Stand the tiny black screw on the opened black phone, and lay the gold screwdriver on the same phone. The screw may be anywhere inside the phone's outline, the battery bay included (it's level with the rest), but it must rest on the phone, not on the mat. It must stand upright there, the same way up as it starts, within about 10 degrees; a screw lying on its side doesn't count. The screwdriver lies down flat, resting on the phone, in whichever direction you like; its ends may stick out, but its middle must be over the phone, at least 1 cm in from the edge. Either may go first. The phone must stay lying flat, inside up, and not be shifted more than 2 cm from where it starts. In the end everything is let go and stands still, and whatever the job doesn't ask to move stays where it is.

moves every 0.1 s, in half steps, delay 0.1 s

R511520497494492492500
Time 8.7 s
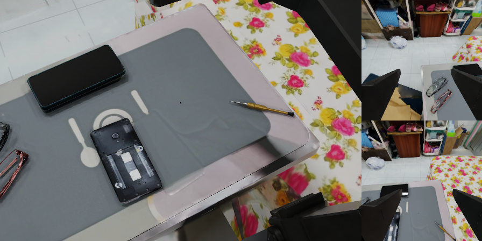C557 R503609386467562571591500542087 L398613338469563571591498542087

R522540496489484487500
R540576491481476478500
R552600486477470472500
R563614485475464466460
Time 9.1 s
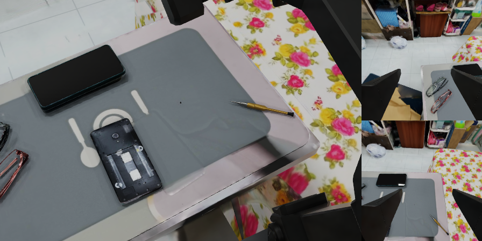C557 R509620384466572560585496553086 L398613339469563571591498542086

R565616483473460463460
R565618483469458462468
R565618483467458461490
R561618484469458462508
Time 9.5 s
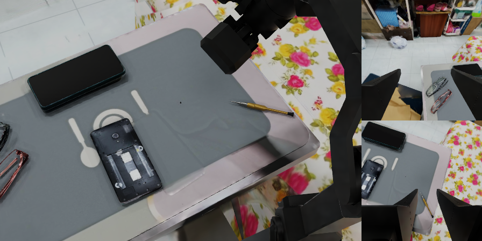C557 R522643380472590534564491576037 L398613339469563571591498542086

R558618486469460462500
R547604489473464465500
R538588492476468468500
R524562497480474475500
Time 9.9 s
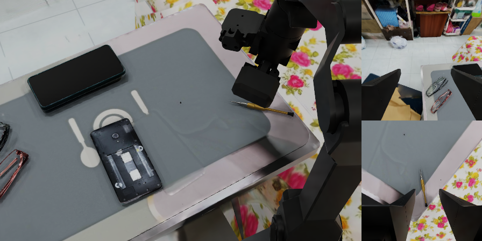C557 R532665377489599509538496592040 L399613339469563571591498542086

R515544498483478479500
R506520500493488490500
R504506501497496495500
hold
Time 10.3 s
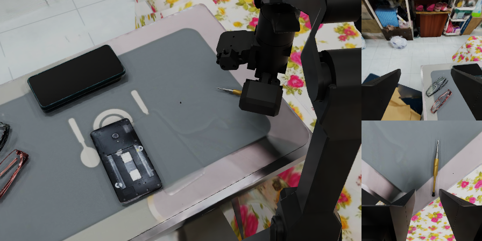C557 R535673376500600499526501597040 L399613339469563571591498542086

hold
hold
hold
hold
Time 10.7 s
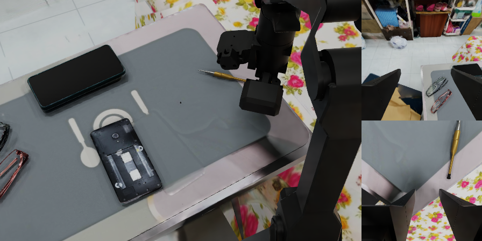C557 R535673376499600499526501597040 L399613339469563571591498542086

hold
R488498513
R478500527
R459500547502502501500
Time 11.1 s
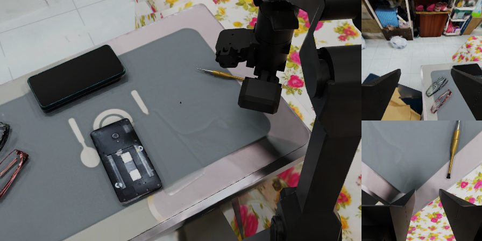C557 R534672378500600499526501597040 L399613339469563571591498542086

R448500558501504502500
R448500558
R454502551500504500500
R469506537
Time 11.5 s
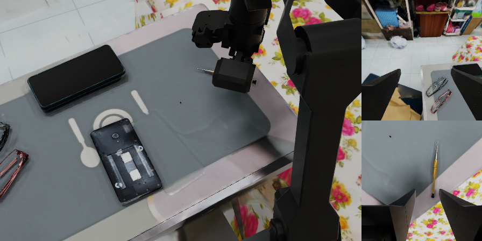C557 R524673389499600500528501596040 L399613339469563571591498542086

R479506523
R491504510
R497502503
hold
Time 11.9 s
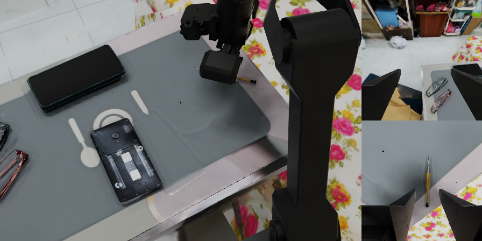C557 R521674393499600499529501596040 L399613339469563571591498542086

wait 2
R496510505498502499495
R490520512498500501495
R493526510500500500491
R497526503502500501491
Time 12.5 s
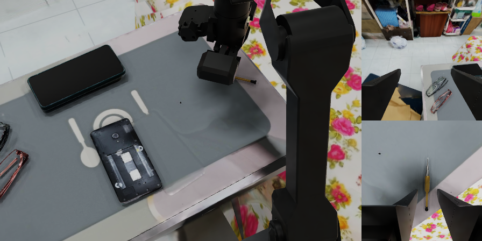C557 R520677394499600498530502596032 L399614339469563571591498542086

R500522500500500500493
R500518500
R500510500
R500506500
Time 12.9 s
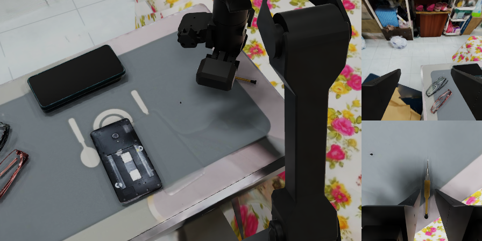C557 R519681394499600499529502596024 L399614339469563571591498542086

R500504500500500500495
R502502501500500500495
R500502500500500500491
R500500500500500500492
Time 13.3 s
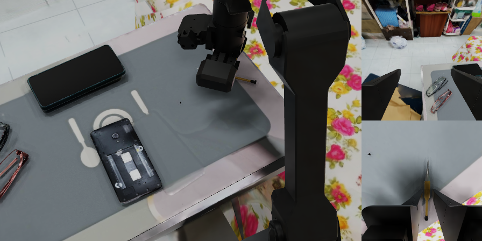C557 R519682394499600499529502596015 L399614339469563571591498542086

R500500500500500500494
R500500500500500500495
R500500500500500500495
R500500500500500500495
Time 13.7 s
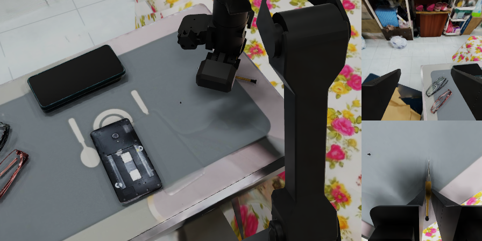C557 R519682394499600499529502596007 L399614339469563571591498542086

R500486500500500500495
R500472500500500500495
R473458478502500501506
R449452454
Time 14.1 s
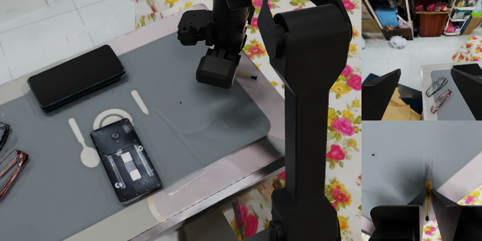C557 R519678394500600499529501596007 L399614339469563571591498542086

R419460429
R404468416
R393482409499500502500
R395490409
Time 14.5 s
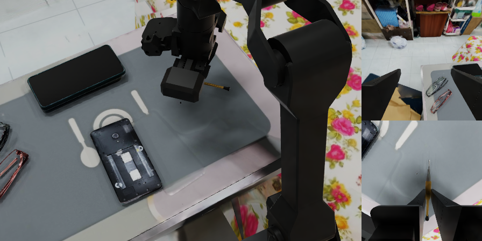C557 R503671380500600499529501596007 L399614339469563571591498542086

R395500409
R396508412499500502500
R412518424
R425524437
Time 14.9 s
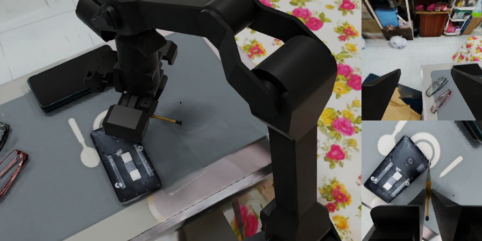C557 R482671362500600500529500596007 L399614339469563571591498542086

R452526457
R470524475
R486512490
R495504496
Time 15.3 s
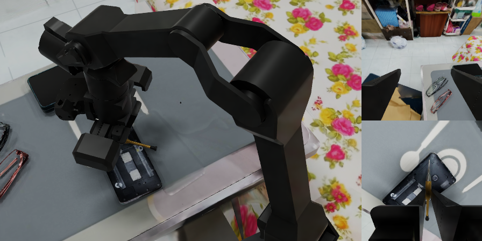C557 R473676354500600500529500596007 L399614339469563571591498542086

hold
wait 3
R495504496499500502500
R491510489
R494514492
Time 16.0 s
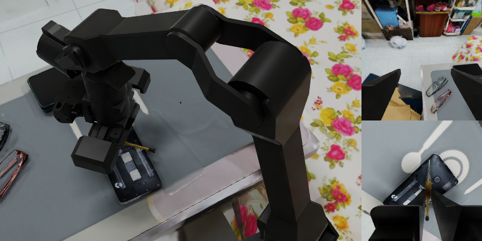C557 R473676354500600500529500596007 L399614339469563571591498542086

R497516495
R500514500
R501510498
R500504500500500500514
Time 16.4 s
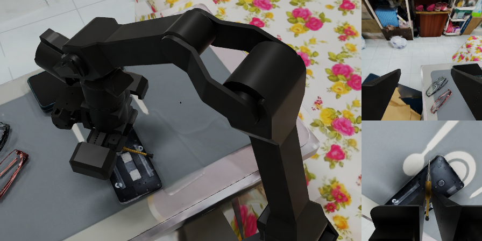C557 R472679353500600500529500596007 L399614339469563571591498542086

R502504501498500499513
R502502501498500499507
hold
hold
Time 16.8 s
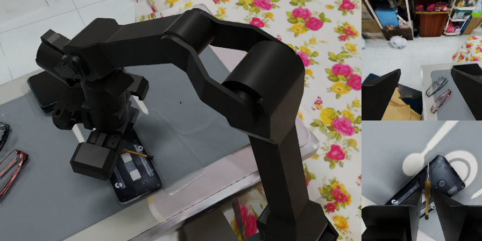C557 R472679353500600499529501596018 L399614339469563571591498542086

hold
R500484500
R501468498
R520458518501518502500
R539456536499538502500
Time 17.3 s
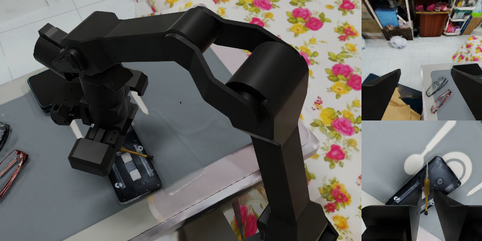C557 R473676353499600499530501595018 L399614339469563571591498542086

R565468565500560500500
R577478579498572499500
R582498582498582499500
R577510580499586502500
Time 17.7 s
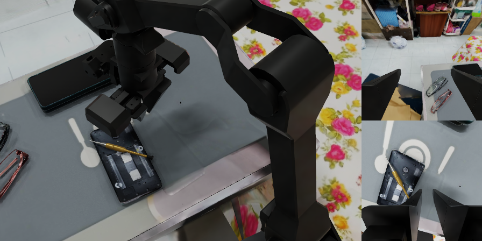C557 R485670366499600499567501574018 L399614339469563571591498542086

R561526561499584502500
R547534547499578502500
R527534529499564502500
R518530518498552501500
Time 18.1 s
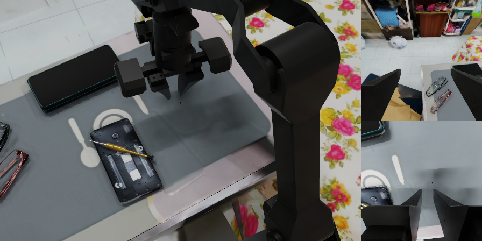C557 R496675378499600500596501527018 L399614339469563571591498542086

R507516506498526499500
R502506501498510499500
hold
hold
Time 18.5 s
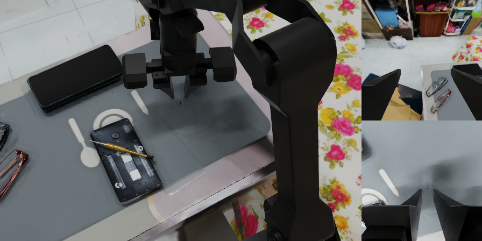C557 R498678380499600500600501510018 L399614339469563571591498542086

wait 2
R502508499
R505516497
R505520497
R502518499
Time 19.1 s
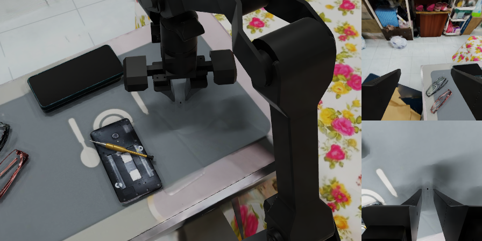C557 R498680380499600500600501509018 L399614339469563571591498542086

R501512498
R500508500
R501506498500498500495
R500504500500500500495
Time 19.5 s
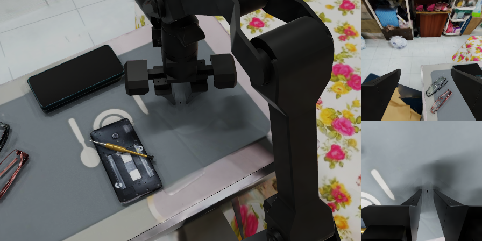C557 R498682380499600500600501509017 L399614339469563571591498542086

R500502500500500500495
R498500499500500500495
R499502498500500500495
R500500500500500500496
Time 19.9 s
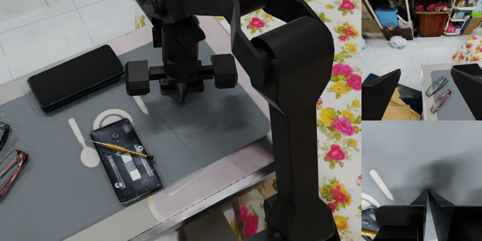C557 R499682380500600500600500510002 L399614339469563571591498542086

hold
hold
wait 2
R500488500500500500508
R501478498
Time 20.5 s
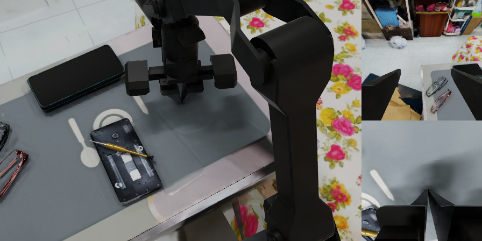C557 R499682380499600500600501510000 L399614339469563571591498542086

R487462473
R473452449
R456460414
R449472396
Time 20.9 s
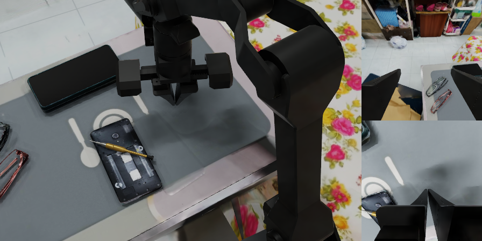C557 R495674373499600500599501510000 L399614339469563571591498542086

R445492388
R444502390
R454516408
R463524427499500502500
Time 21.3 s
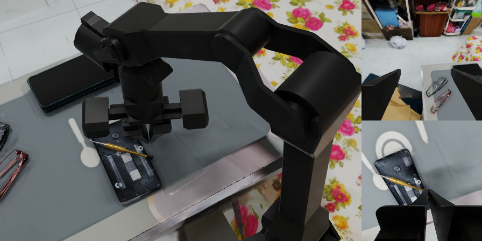C557 R484673351500600500600500510000 L399614339469563571591498542086

R477526456
R483522472
R493512488
R497504497
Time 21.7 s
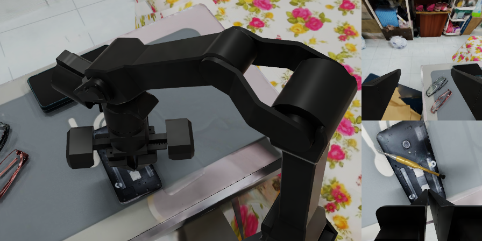C557 R480677343500600500600500510000 L399614339469563571591498542086

hold
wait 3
R500504500
R500512500
R500512500
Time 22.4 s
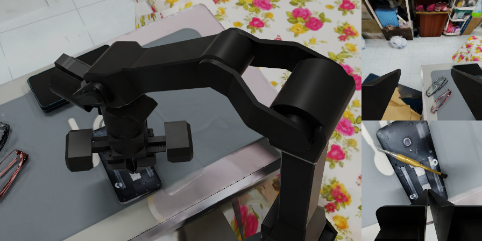C557 R479678342499600501599501510000 L399614339469563571591498542086

R500508500
R500504500500500500514
R500504500500500500514
R500502500500500500507
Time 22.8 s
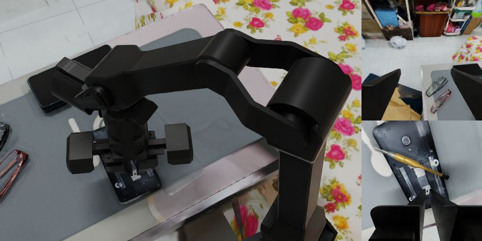C557 R479679342499600501599501510011 L399614339469563571591498542086

hold
hold
hold
R500488500
R502476499
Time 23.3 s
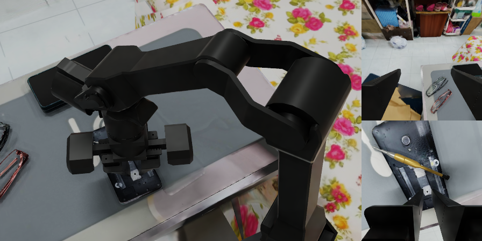C557 R479679342499600501599501510014 L399614339469563571591498542086

R500452500
R502436499
R502434499
R502442499
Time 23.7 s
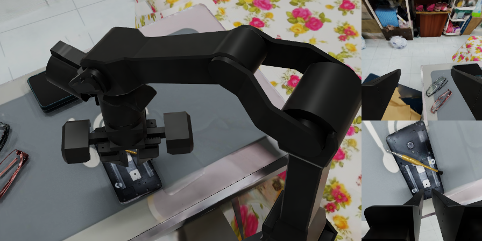C557 R480670342499600500599500510014 L399614339469563571591498542086

R500460500
R500472500
R500488500
R500494500
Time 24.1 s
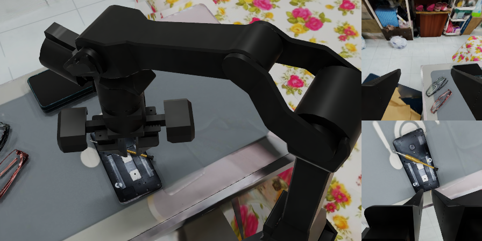C557 R480663342500600500599500510014 L399614339469563571591498542086

hold
hold
hold
hold
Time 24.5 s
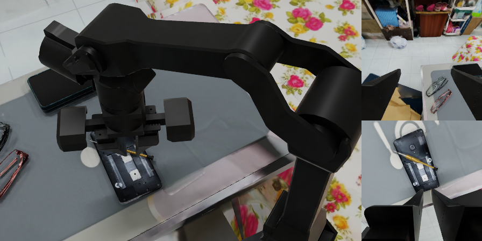C557 R480662342500600500599500510014 L399614339469563571591498542086

hold
hold
hold
hold
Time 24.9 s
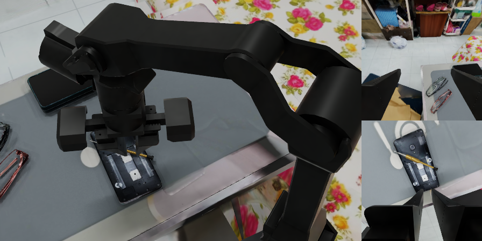C557 R480662342500600500599500510014 L399614339469563571591498542086

hold
hold
hold
hold
